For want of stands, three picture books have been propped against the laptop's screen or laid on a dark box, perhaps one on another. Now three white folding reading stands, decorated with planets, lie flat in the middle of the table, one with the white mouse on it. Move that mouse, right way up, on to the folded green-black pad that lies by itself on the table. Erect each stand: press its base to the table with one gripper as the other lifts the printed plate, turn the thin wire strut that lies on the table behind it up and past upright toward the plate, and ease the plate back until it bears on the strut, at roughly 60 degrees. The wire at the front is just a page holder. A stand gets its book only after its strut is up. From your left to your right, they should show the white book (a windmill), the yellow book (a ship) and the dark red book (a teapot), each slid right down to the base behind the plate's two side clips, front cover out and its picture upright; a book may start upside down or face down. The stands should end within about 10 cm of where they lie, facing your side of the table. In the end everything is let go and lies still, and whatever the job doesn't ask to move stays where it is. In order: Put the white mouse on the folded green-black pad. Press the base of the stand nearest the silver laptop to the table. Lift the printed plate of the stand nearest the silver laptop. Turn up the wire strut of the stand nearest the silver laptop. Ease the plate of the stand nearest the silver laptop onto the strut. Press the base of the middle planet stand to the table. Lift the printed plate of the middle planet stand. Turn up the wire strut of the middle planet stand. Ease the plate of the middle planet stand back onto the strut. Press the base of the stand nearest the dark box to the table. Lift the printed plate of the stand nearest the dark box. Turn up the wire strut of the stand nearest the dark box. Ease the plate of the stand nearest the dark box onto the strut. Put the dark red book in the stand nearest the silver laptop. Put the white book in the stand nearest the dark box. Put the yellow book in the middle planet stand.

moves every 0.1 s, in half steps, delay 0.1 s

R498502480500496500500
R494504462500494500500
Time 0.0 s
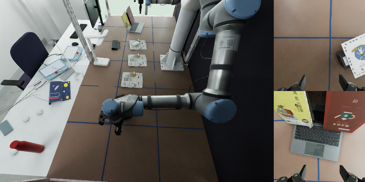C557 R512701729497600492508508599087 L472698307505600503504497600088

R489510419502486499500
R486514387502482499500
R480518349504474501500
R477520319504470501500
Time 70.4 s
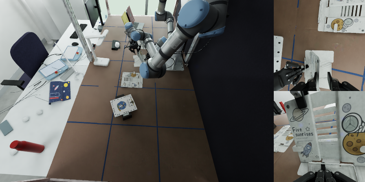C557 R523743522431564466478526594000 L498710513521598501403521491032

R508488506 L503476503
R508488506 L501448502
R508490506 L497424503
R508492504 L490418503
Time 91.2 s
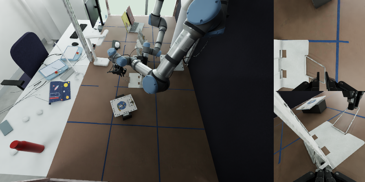C557 R514745468484568428420533550000 L462732450519598499402519502019

R501508502 L590448501502500485500
R501508502 L599464501500500494500
R501508502 L606478498
R501508502 L598490499
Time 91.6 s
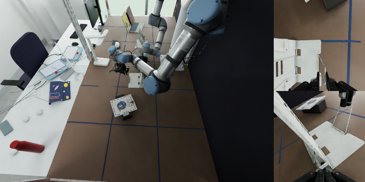C557 R514745468484568428420533550000 L472726450527596499404527503019

R501508502 L587498498
R501508502 L561500500
R501508502 L540500500
R501508502 L521500502
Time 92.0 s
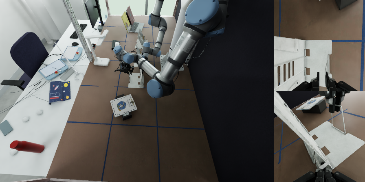C557 R514745468484568428420533550000 L483725449527596499404527502019

R501508502 L511500501
R501508502 L505500503
R501508502
R501508502
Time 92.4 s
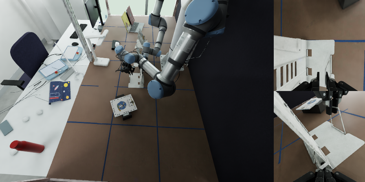C557 R514745468484568428420533550000 L485725449527596499404527502019

R501508502
R501508502
R501508502
R501508502
R501508502 L508500500501500497482
R501508502 L516500499501498496482
R501508502 L531504499500498494482
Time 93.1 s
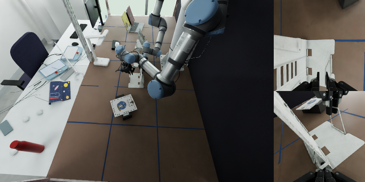C557 R514745468484568428420533550000 L485725450527596499404527503019

R501508502 L543508497500498492490
R501508502 L552516498501500489494
R501508502 L560522498500500487500
R501508502 L563528499500500485500
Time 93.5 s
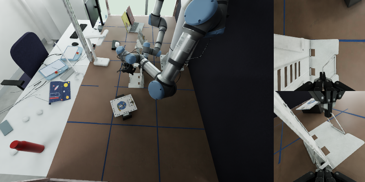C557 R514745468484568428420533550000 L489726449530596499404530502004

R501508502 L563534499500500485500
R501508502 L556538499500500485497
R501508502 L552540498500498485497
R501508502 L544540499500498487497
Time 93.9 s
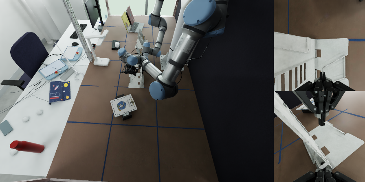C557 R514745468484568428420533550000 L496730449535594499406535502004

R501508502 L535538499500498487497
R501508502 L525528500501500491497
R501508502 L516520499500500494497
R501508502 L510512499
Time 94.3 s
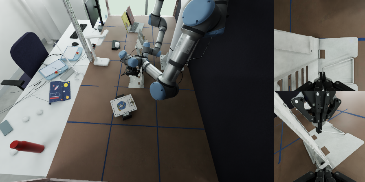C557 R514745468484568428420533550000 L500734449539592499408539502004

R501508502 L506506498
R501508502 L504504499
R501508502
R501508502
R501508502
R501508502
R501508502 L497500499500500500528
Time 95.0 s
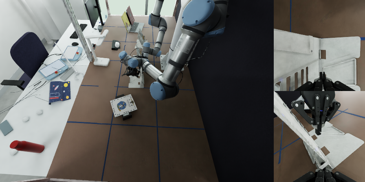C557 R514745468484568428420533550000 L501735449540592499408540502004

R501508502 L494500500500500500528
R501508502 L485480500500500500528
R501508502 L475460501500500500528
R501508502 L473414515500498506517
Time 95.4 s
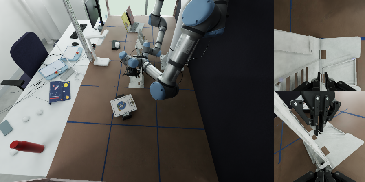C557 R514745468484568428420533550000 L501735449540591499409540502022

R501508502 L473374527500498515500
R501508502 L480338542501498523500
R501508502 L483312553501498531500
R501508502 L495310556501498531500
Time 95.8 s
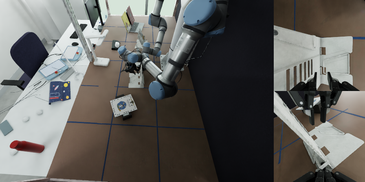C557 R514745468484568428420533550000 L498722452536593500407536502032

R501508502 L503316556499498532500
R501508502 L530360541500498525500
R501508502 L555400529500498519500
R501508502 L570444516501500510500
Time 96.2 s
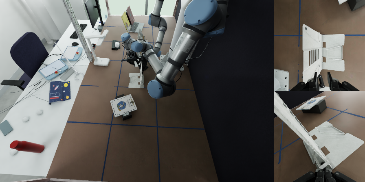C557 R514745468484568428420533550000 L499701458524597500403524501032

R501508502 L582476508
R501508502 L568506502
R501508502 L552528500
R501508502 L532542501
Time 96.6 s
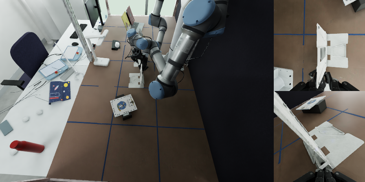C557 R514745468484568428420533550000 L507697460521598500402521501032

R501508502 L518550498
R501508502 L487544500
R501508502 L461536497
R501508502 L439526498
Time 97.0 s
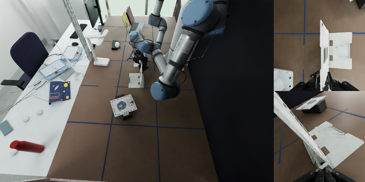C557 R514745468484568428420533550000 L510702460521598500402521501032

R501508502 L422518499
R501508502 L415512502
R501508502 L410512501
R501508502 L412512500
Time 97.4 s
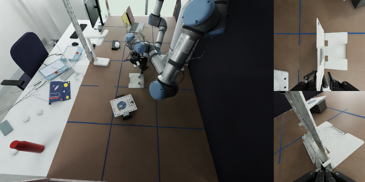C557 R514745468484568428420533550000 L502705460522598500402522501032

R501508502 L415514502
R501502502 L427514500
R501496502 L437514501
R503494501 L446514500
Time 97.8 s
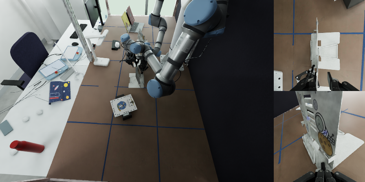C557 R514745468484568428420533550000 L493707460522598500402522501032

R502490499 L452514500
R501488497 L456514499
R501484496 L460514500
R501486496 L468510499
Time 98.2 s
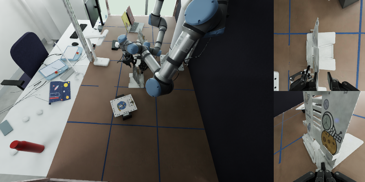C557 R514744468484568429420533550000 L487709460522598500402522501032

R499486496 L477506501
R499486496 L492492500
R499486496 L504478499
R499484496 L502452499
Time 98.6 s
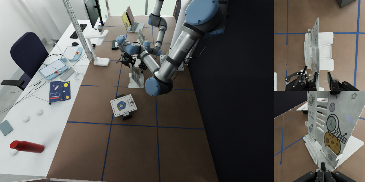C557 R514743468484568429420533550000 L485710460522598500402522501032

R499484496 L498428501
R499488496 L494422500
R499492498 L490422501
R499496498 L492442500
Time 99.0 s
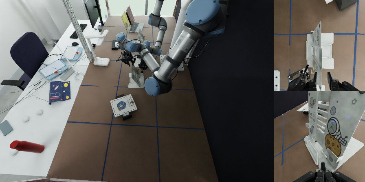C557 R514741467484568429420533550000 L485703460522598500402522501032

L494460500
L494476500
L496486501
L496492501
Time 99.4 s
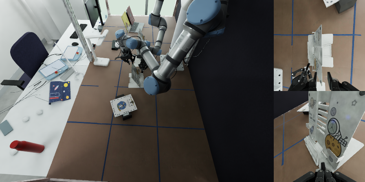C557 R514741467484568429420533550000 L485698460522598500402522501032

hold
hold
hold
L500504500
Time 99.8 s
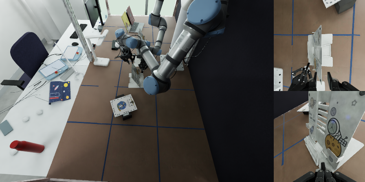C557 R514741467484568429420533550000 L484697460521598500402521501032

L500504500
L500504500
L501504497
L501504497
L501504497
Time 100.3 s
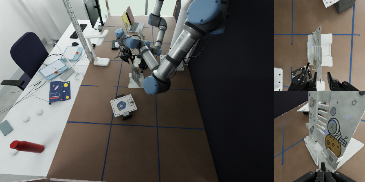C557 R514741467484568429420533550000 L484697460521598501402521501032

L501504497
hold
hold
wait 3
R501480496498500501534 L501498502501500502508
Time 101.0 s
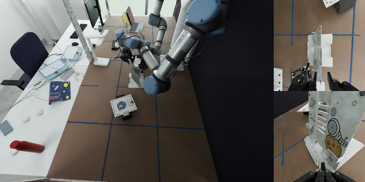C557 R514741467484568429420533550000 L484698460521598500402521501032

R500460492498500501534 L501498502501500502508
R498416494500504500534 L501498502501500502508
R496382501501506497534 L501498502500500500508
R492352534506518494522
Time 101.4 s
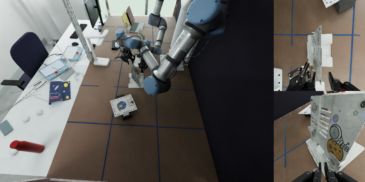C557 R514735466483568428420533550019 L484698460521598500402521501039

R486330563510528491507
R483318591511538488500
R480310611512544486500
R478308624514548485500 L503500489494508500500
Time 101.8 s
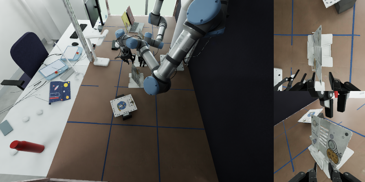C557 R512716471479570432427534559034 L484697460521598500402521501040

R477308629514550485500 L507500477489516497500
R479308632514550485500 L514500450476534497500
R479308632514550485500 L522500430467550494500
R478310637514550485500 L530498407456568493500
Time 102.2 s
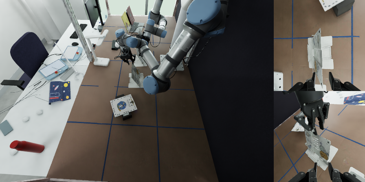C557 R509692485470575442442535574034 L485698457522597494403522506040

R479312639514552485500 L534498389449580491500
R475328655515552483500 L537498377442590489500
R473342668515554483500 L539498370440594488500
R469378688515554483500 L538502368437596486500
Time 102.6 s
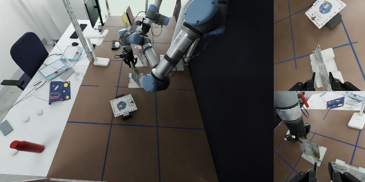C557 R506670502464581454462533586034 L489698445519593468409529531040

R468408705515554483500 L537506371435596487500
R466442718514554483500 L535514370435598487500
R464470727514554483500 L533518372435598487500
R462486732514552483500 L533526377435598487500
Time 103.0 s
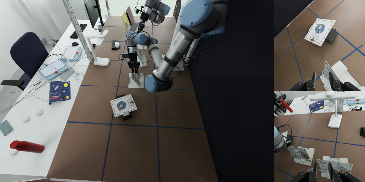C557 R502658522461585465482530594034 L493699431507582443426542552040

R462496734514552483500 L531532379436598489500
R462498734514550483500 L531538384436598489500
R462500734514550485500 L529544386436598489500
R462500734514550485500 L529550390436598489500
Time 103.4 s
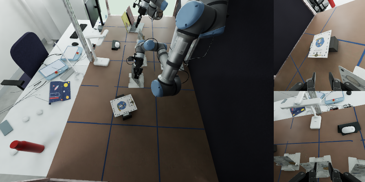C557 R497656553461590480507524597034 L498703414480561424456564563040

R462502734514552485500 L528556395438598488500
R462502734514552483500 L527562397438598488500
R465502735514552483500 L527566399438598488500
R465502735514552483500 L528570401438598488500
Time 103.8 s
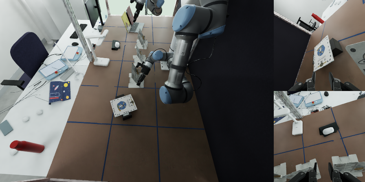C557 R492656581464593494529517594034 L501710401451542424485582555040

R465500735514550483500 L528572401436598489500
R464500733514550483500 L526572404438596488500
R464502733514550483500 L525572406440592489500
R464502733514550483500 L507572414449578491500
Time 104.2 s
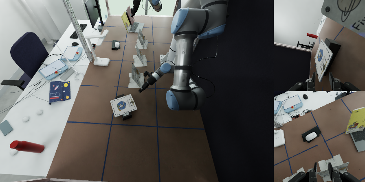C557 R487656609471595506549509587034 L505719389424527441508594533040

R464502733514552483500 L488572420458566492500
R467502735514552483500 L471562436471546494500
R467502735514552483500 L463550449480530496500
R467502735514552483500 L468534466489516499500
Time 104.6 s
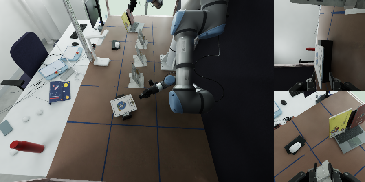C557 R482656637480596517566501575034 L504728380411521460518598512040

R467502735514550483500 L476518478494508500500
R466502733514550483500 L485508486
R466502733514550483500 L493504490
R466502733514550483500 L496500493
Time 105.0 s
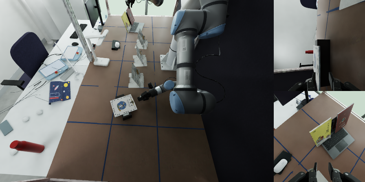C557 R477656664491596526580492559034 L501731378409520464519598507040

R466500733514552483500 L498500494
R466502733514552483500 L499498496
R465504731514552483500 L499498496
R467518728514552483500
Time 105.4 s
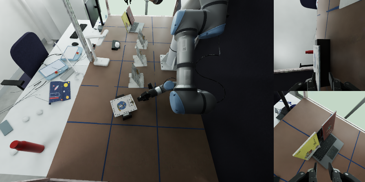C557 R473656692504595532590483540034 L501731377409520464519598507040

R466530726514550483500
R467550722514550483500
R468566718514550483500
R468582713514550485500
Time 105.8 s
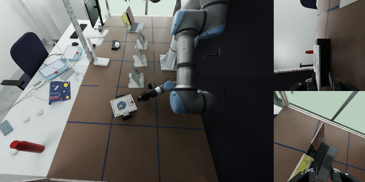C557 R468659720518592535595475518034 L501731376409520464519598507040

R469594709514550485500
R470600700514550485500
R472602691512548486500
R484600664511540488500
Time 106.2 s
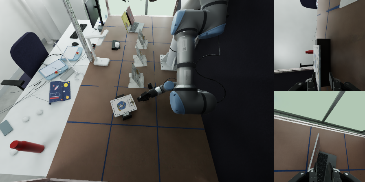C557 R464670745531588536595468497034 L501731377409520464519598507040

R497596637509532489500
R508584600506522494500
R518574570503514495500
R516550543501508497500
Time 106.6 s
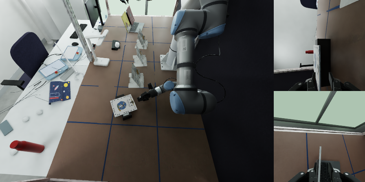C557 R463682762540585534592464482034 L501731377409520464519598507040

R512532524
R505518511
R503510503
R503508501
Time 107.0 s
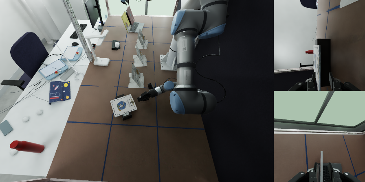C557 R464686767541585533591464479034 L501731377409520464519598507040

R502504499
R501504497
hold
hold
